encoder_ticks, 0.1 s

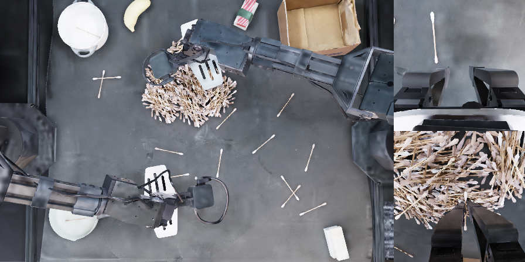R joints -22 35 -18 -1 73 -41, 191 -7 42, 0 -2 -100, 94 33 -1, 1. L joints -18 18 16 0 57 -28, -123 102 30, 0 2 -100, -98 -18 -1, 27. Camera -9 7 858, 5 1 -100, 0 -100 -1
1794,2447,1846,2037,2875,1583,1,1847,2251,2229,2043,2693,1725,27

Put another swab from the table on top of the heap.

1794,2441,1848,2038,2875,1580,0,1847,2251,2229,2043,2693,1725,28
